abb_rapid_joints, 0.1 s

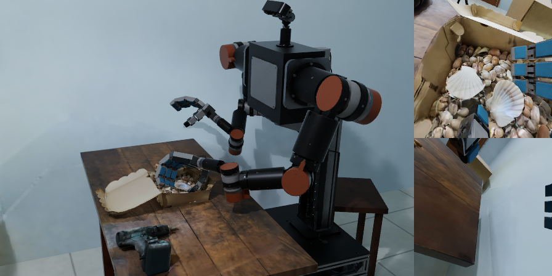R joints 86 -84 30 68 -97 -129 -30, 279 -490 131, 78 -2 -62, 0 100 -2, 141, tips -102 -34 150, -164 -200 127, -134 -218 125, -105 -237 123. L joints -111 -88 -48 63 -107 -30 -53, 462 60 29, 42 23 -88, 73 -66 18, 66, tips -101 58 140, -114 138 143, -85 152 141, -56 165 137. Camera 948 1675 859, -32 -88 -34, -94 34 0
T_ROB_R: MoveAbsJ [85.5,-84.0,30.3,68.1,-97.1,-129.2,-29.9], vmax, fine, tool0;
T_ROB_R: g_MoveTo 141.4;
T_ROB_R: Set_thumb [-101.5,-33.8,149.5];
T_ROB_R: Set_index [-163.9,-200.4,127.1];
T_ROB_R: Set_middle [-134.4,-218.5,125.0];
T_ROB_R: Set_ring [-105.2,-236.8,122.7];
T_ROB_L: MoveAbsJ [-111.4,-88.0,-48.5,63.0,-107.3,-29.6,-52.6], vmax, fine, tool0;
T_ROB_L: g_MoveTo 65.5;
T_ROB_L: Set_thumb [-100.8,58.1,139.7];
T_ROB_L: Set_index [-113.7,138.3,142.8];
T_ROB_L: Set_middle [-84.7,151.8,140.7];
T_ROB_L: Set_ring [-56.2,165.3,136.9];

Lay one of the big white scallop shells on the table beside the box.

T_ROB_R: g_MoveTo 141.5;
T_ROB_R: Set_middle [-134.7,-218.8,124.7];
T_ROB_L: g_MoveTo 22.5;
T_ROB_L: Set_thumb [-99.6,65.4,135.7];
T_ROB_L: Set_index [-99.7,116.2,135.7];
T_ROB_L: Set_middle [-62.9,114.1,123.0];
T_ROB_L: Set_ring [-36.0,127.0,115.8];
